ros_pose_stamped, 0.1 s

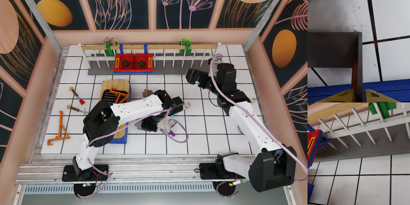R 366 -203 231, 81 35 -48, 13 -89 -43, 93. L 197 32 74, 8 33 -94, -97 23 0, 4. Camera -164 1 945, 48 0 -88, -1 -100 0
right_pose: {position: {x: 0.3656, y: -0.2026, z: 0.2305}, orientation: {x: -0.859, y: 0.045, z: -0.457, w: 0.227}}
right_gripper: {position: 0.0930}
left_pose: {position: {x: 0.1974, y: 0.0321, z: 0.0744}, orientation: {x: -0.613, y: 0.771, z: 0.106, w: 0.137}}
left_gripper: {position: 0.0039}

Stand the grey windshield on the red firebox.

left_pose: {position: {x: 0.1973, y: 0.0329, z: 0.1145}, orientation: {x: -0.617, y: 0.766, z: 0.100, w: 0.148}}
left_gripper: {position: 0.0000}
